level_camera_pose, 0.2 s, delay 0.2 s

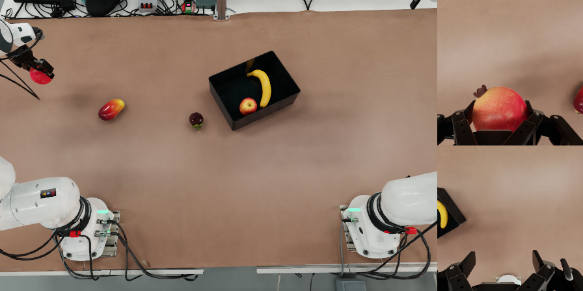R 593 574 627, 1 99 -11, 100 -1 -4, 89. L -719 880 629, 1 100 0, 97 -1 -24, 78. Camera 1034, -1 94 34, 100 1 0
R648643407501599489600499496089 L320720407501600500597499476078

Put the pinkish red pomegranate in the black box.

L321720407500600499597499476038
